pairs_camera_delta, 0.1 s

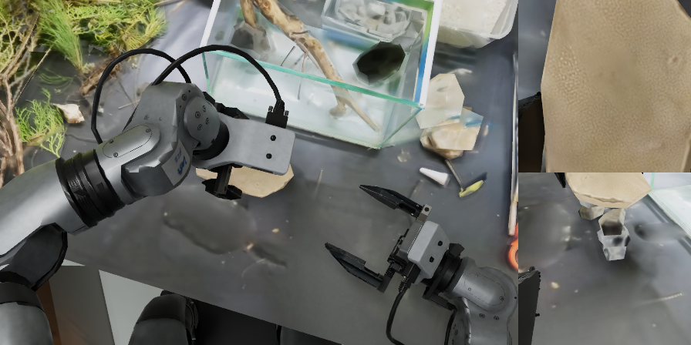R 112 58 648, -85 -48 23, 52 -83 19, 79. L -19 -9 656, 36 27 89, -22 96 -20, 67. Camera 713, 6 -18 -98

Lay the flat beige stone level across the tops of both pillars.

R: position x=+0 y=+0 z=+0 grip=+1 | L: position x=+0 y=+3 z=+7 rotation rx=+0.0 ry=+0.0 rz=+0.1 grip=-41
